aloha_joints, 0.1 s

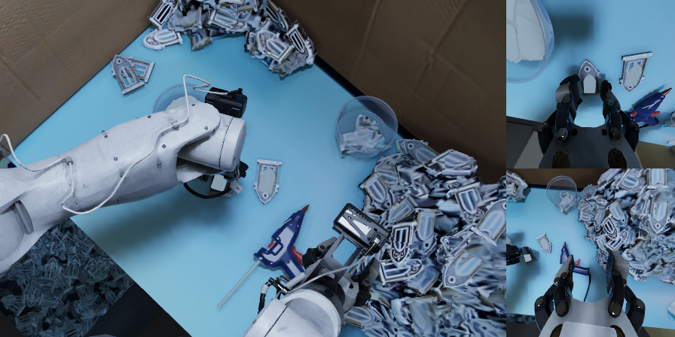R joints -92 -98 56 -123 -129 36 80, 379 -106 171, 69 -20 -70, -27 -96 0, 59. L joints 31 -67 -21 -71 21 48 -67, 471 148 31, 13 1 -99, 11 -99 1, 36. Camera 202 -20 1022, 28 11 -95, 37 -93 0
[0.546, -1.167, -0.360, -1.244, 0.368, 0.836, -1.161, 0.30, -1.609, -1.713, 0.976, -2.150, -2.243, 0.635, 1.400, 0.49]

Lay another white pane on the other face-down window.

[0.536, -1.090, -0.363, -1.393, 0.393, 0.897, -1.161, 0.31, -1.609, -1.713, 0.976, -2.150, -2.243, 0.635, 1.400, 0.50]
